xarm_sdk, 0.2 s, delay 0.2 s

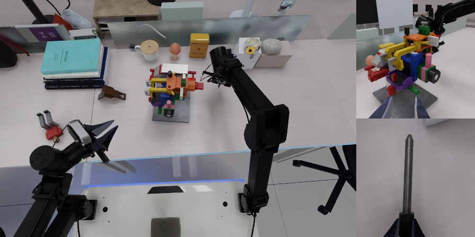R 516 -260 85, 43 -25 -87, -39 -92 7, 14. L 245 161 249, 64 -77 1, -77 -64 -1, 22. Camera 32 -29 793, 39 -3 -92, -4 -100 1
right.set_servo_cartesian([516.3, -260.5, 84.7, 175.3, -29.6, -20.9])
right.set_gripper_position(134)
left.set_servo_cartesian([244.7, 161.2, 248.7, -37.4, -89.2, 167.3])
left.set_gripper_position(214)

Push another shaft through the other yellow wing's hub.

right.set_servo_cartesian([506.4, -277.1, 125.4, 165.4, -30.5, 1.5])
right.set_gripper_position(0)
left.set_servo_cartesian([244.5, 161.0, 248.8, -37.8, -89.2, 167.7])
left.set_gripper_position(216)
